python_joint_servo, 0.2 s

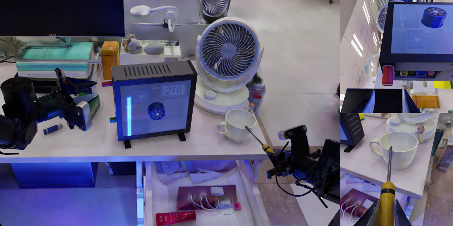R joints -20 88 29 27 -45 -24, 365 -303 87, 78 46 -42, 51 -86 0, 18. L joints 1 87 35 53 47 90, 397 194 222, 71 -70 0, -1 -2 -100, 34. Camera -246 -40 699, 77 4 -64, 9 -99 5
right.servo_j([-0.352, 1.541, 0.506, 0.470, -0.782, -0.427])
right.gripper.move(0.018)
left.servo_j([0.024, 1.526, 0.606, 0.928, 0.813, 1.576])
left.gripper.move(0.034)

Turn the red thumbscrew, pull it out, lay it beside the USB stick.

right.gripper.move(0.000)
left.servo_j([0.025, 1.524, 0.613, 0.942, 0.814, 1.571])
left.gripper.move(0.035)
